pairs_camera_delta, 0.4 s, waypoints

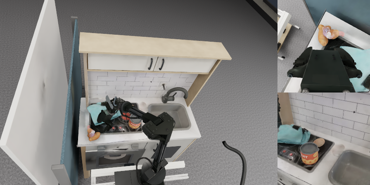R -168 155 887, -48 72 51, -59 -69 42, 48. Camera 889, 19 -62 -76

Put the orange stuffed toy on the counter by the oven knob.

position x=+2 y=-3 z=-2 rotation rx=+0.2 ry=+0.3 rz=+0.3 grip=+1
